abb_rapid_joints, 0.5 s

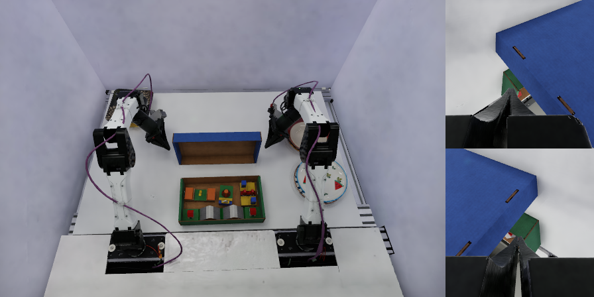R joints 0 137 119 -89 -38 -1, 372 -199 92, -22 61 -76, -15 -79 -59, 0. L joints 0 136 119 -88 37 1, 376 211 88, -19 -61 -77, 16 -79 59, 0. Camera -158 4 953, 51 -2 -86, -3 -100 1
T_ROB_R: MoveAbsJ [0.4,136.9,119.5,-88.5,-38.0,-0.6], vmax, fine, tool0;
T_ROB_R: g_MoveTo 0.0;
T_ROB_L: MoveAbsJ [0.5,136.0,118.9,-87.7,37.1,0.6], vmax, fine, tool0;
T_ROB_L: g_MoveTo 0.0;

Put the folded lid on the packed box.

T_ROB_R: MoveAbsJ [3.2,135.2,117.1,-85.1,-38.9,3.6], vmax, fine, tool0;
T_ROB_L: MoveAbsJ [-1.9,135.8,120.5,-88.6,37.9,-1.5], vmax, fine, tool0;
